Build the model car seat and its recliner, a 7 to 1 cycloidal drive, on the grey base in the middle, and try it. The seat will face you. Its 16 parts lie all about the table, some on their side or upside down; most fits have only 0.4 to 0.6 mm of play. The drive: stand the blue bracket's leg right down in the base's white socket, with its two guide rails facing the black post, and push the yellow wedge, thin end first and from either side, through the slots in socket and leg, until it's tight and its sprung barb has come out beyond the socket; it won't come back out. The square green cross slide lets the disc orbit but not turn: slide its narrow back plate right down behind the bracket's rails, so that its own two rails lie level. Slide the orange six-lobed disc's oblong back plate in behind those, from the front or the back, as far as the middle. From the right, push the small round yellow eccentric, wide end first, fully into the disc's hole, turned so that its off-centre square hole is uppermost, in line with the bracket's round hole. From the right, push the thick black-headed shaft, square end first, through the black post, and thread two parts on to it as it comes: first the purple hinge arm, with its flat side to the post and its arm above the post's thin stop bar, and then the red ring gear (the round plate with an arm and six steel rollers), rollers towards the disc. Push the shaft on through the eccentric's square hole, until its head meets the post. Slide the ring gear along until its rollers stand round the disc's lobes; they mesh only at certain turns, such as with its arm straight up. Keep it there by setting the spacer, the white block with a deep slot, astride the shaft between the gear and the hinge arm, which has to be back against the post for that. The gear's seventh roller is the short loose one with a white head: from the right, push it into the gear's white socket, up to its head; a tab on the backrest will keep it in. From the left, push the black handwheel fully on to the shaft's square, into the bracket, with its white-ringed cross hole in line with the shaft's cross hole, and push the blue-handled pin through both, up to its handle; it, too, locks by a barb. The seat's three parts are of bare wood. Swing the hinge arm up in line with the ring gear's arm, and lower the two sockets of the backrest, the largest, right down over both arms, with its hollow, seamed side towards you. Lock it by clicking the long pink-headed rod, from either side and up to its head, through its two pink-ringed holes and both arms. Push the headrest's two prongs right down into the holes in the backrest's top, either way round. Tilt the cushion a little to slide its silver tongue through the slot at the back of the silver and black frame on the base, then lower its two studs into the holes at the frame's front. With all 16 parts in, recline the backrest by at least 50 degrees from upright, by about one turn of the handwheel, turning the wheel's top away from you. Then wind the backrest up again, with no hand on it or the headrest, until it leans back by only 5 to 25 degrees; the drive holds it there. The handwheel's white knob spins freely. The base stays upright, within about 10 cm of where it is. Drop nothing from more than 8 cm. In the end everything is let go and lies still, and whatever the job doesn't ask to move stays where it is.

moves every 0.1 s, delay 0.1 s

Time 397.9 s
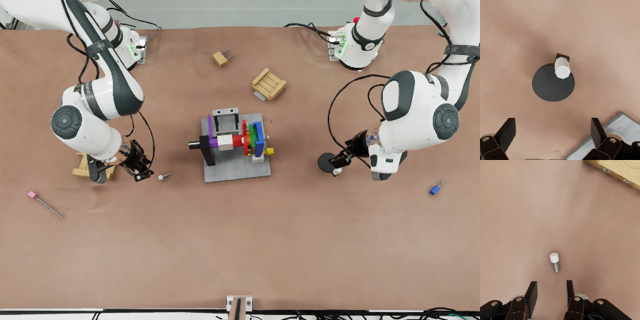C570 R421707319510599505466499594038e379579412 L577702328476595518428495431089e615575417

R495526497498496505500 L504521493495503489500
R496521498499497505500 L504517492495503490500
R497517498499498504500 L503514492496502493500
R497513498499498503500 L503511492496500495500
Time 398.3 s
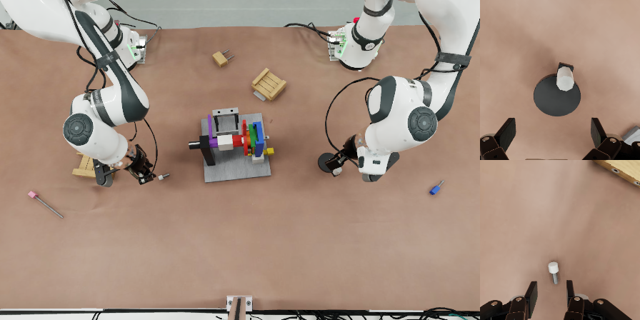C570 R420715319508600504464499593038e380582409 L577709328485597516424499435089e613577414

R498511497499498503500 L503509493497499496500
R498510497499498503500 L503509493497499496500
R498510497499499503500 L502508493497499496500
R498510497498499503500 L501508493497499496500
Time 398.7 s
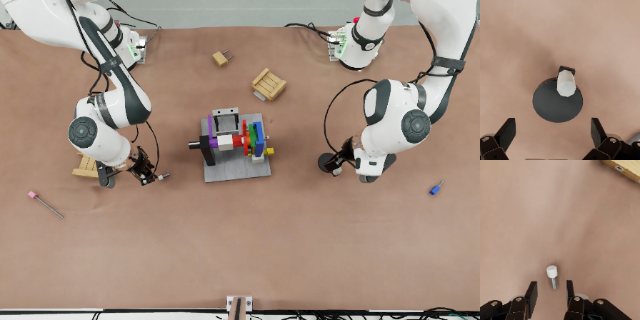C570 R420718319507600504464498593038e381583407 L578712328486598516424500435089e612578413

R499509497498499503500 L501507493497500496500
R498506498499499503500 L501504493497500497500
R498504499499499503500 L501502493497500497500
R498502498499499503500 L501500492497500497500
